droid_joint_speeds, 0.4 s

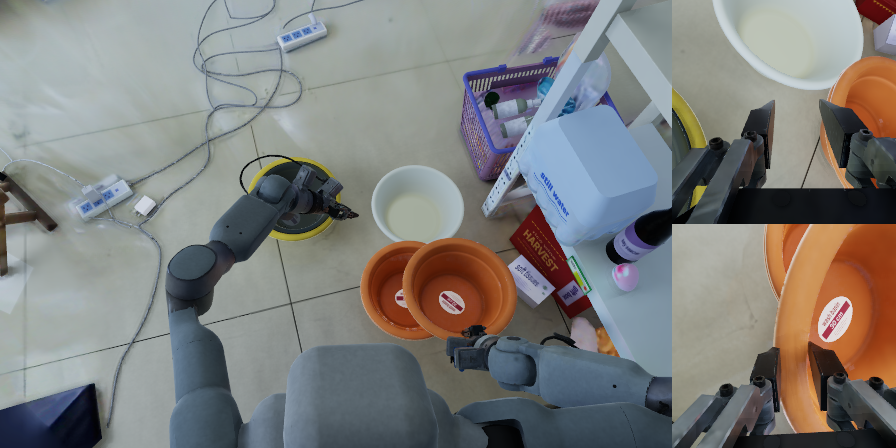R joints -79 -11 -7 136 13 -34 -5, 260 -307 275, 38 7 -92, 93 -1 38, 21. L joints -6 -75 70 -39 -81 28 36, 644 -49 230, 15 -69 -71, -72 -57 40, 34. Camera -6 25 1576, 42 -2 -91, -4 -100 0

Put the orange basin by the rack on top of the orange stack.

[0.19, 0.54, 0.29, -0.22, -0.91, 0.33, -1.06, 1.00, 0.00, 0.00, 0.00, 0.00, 0.00, 0.00, 0.00, 0.66]
